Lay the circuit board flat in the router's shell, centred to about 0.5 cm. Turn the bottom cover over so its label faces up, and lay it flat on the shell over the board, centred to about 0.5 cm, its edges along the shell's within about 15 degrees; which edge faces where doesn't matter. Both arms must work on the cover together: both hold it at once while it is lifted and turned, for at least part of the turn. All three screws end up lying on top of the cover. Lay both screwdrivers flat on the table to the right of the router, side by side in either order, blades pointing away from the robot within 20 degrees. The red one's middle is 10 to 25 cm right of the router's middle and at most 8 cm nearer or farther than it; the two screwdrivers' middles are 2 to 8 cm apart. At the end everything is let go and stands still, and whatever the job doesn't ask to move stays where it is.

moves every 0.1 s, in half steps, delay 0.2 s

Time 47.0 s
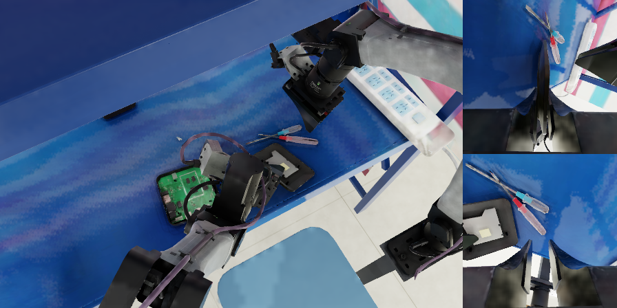C566 R537694353469595494566526571029 L518700326536557574537418544012

R470436505457496541507 L454370544543538459490
R473438497463496537505 L465374544546538461490
R467440495465498538500 L465382548548540462490
R461444495465500538500 L461384553550542462490
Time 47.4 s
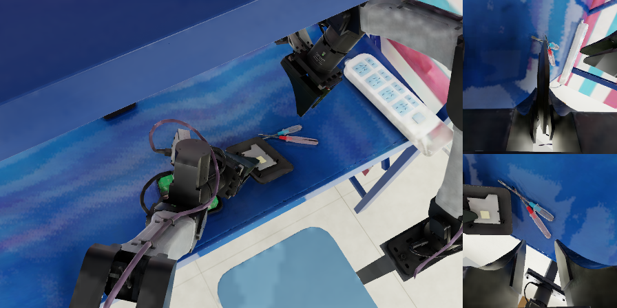C566 R534690358454586479561548563043 L505697329551550570529414541012

R461448495466500536500 L459378557553538466490
R455452494466502536500 L450372557557538467490
R449452492465502538500 L448374552559540468490
R450454490468502536500 L448384548555538471490
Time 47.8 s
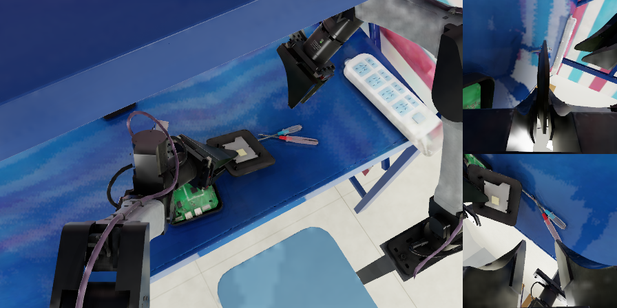C566 R528688359443576468554563555043 L496696334565539565520408535012

R445452492465504538500 L441392543553538472490
R440450493464506539500 L437394537550540473490
R443448496468508536500 L441398532547536476490
R435448499464508541500 L444402525543534479490
